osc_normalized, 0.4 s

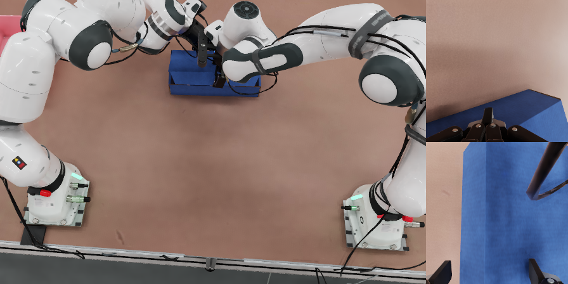R 411 29 110, 6 23 -97, 99 7 7, 89. L 559 30 61, -1 -67 -74, 6 -74 67, 0. Camera -302 3 1166, 39 1 -92, 7 -100 2

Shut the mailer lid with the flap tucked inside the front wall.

[-0.004, 0.001, 0.001, -0.007, -0.001, 0.002, -1.00, 0.000, 0.000, 0.000, 0.000, 0.000, 0.000, 1.00]
